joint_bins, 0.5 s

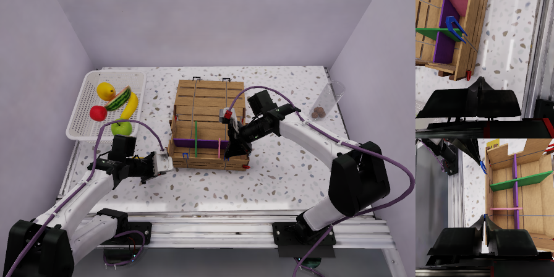R joints 26 92 65 -41 -53 -40, 235 -50 135, -15 81 -56, 95 -5 -32, 4. L joints -12 59 26 -26 42 61, 198 169 63, 24 -73 -64, -97 -17 -17, 0. Camera -118 14 850, 50 0 -87, 0 -100 0

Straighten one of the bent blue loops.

143 90 90 172 161 125 0 128 128 128 128 128 128 0
